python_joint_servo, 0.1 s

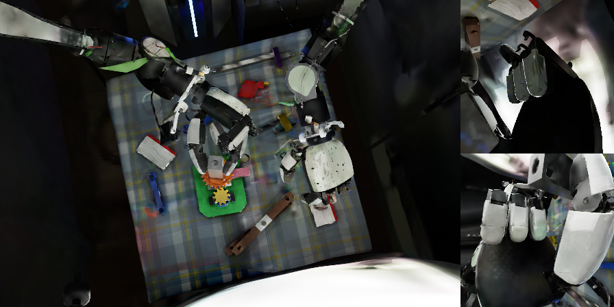R joints -26 -75 49 -133 -29 -21, 502 -42 157, 71 -23 -66, -32 -95 -2, 24, tips 39 99 71, 40 48 77, 22 77 8, 37 76 -6, 51 75 -20. L joints 25 -76 73 89 50 -66, 566 114 67, 38 -72 -58, 89 45 3, 33, tips 45 -99 68, 42 -39 70, 27 -70 9, 41 -69 -5, 55 -66 -17. Camera 666 -52 1104, -19 5 -98, 23 97 0
right.servo_j([-0.460, -1.309, 0.852, -2.318, -0.507, -0.372])
right.gripper.move(0.024)
right.move_thumb(0.039, 0.099, 0.071)
right.move_index(0.040, 0.048, 0.077)
right.move_middle(0.022, 0.077, 0.008)
right.move_ring(0.037, 0.076, -0.006)
right.move_little(0.051, 0.075, -0.020)
left.servo_j([0.444, -1.320, 1.268, 1.552, 0.874, -1.151])
left.gripper.move(0.033)
left.move_thumb(0.045, -0.099, 0.068)
left.move_index(0.042, -0.039, 0.070)
left.move_middle(0.027, -0.070, 0.009)
left.move_ring(0.041, -0.069, -0.005)
left.move_little(0.055, -0.066, -0.017)

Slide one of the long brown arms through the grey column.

right.servo_j([-0.461, -1.309, 0.852, -2.309, -0.518, -0.380])
right.gripper.move(0.009)
left.servo_j([0.454, -1.364, 1.308, 1.560, 0.892, -1.209])
left.gripper.move(0.040)
